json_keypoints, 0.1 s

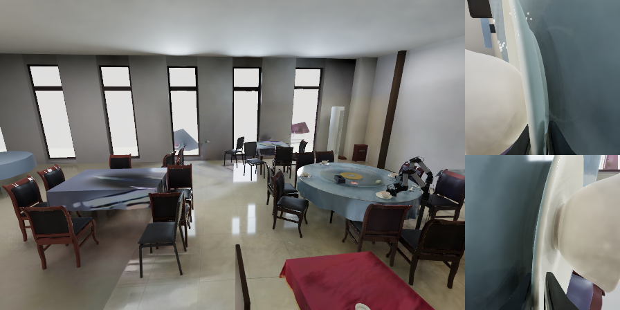R 380 -421 -58, 63 -66 -41, 28 -29 91, 10. L 364 521 -45, 54 75 -38, -20 -33 -92, 11. Camera 17 3953 1235, 67 -69 -25, -72 -70 0
{"right": {"points": [304.2, -341.1, -8.9, 375.5, -416.3, -71.4, 383.9, -425.0, -44.1]}, "left": {"points": [299.4, 430.7, 1.4, 361.2, 515.6, -58.7, 367.4, 525.6, -30.4]}}

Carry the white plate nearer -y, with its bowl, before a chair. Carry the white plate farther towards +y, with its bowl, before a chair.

{"right": {"points": [302.7, -340.7, -12.0, 370.0, -412.6, -84.5, 384.1, -426.7, -42.4]}, "left": {"points": [295.1, 429.9, -10.2, 353.1, 509.9, -82.3, 365.1, 525.8, -39.7]}}
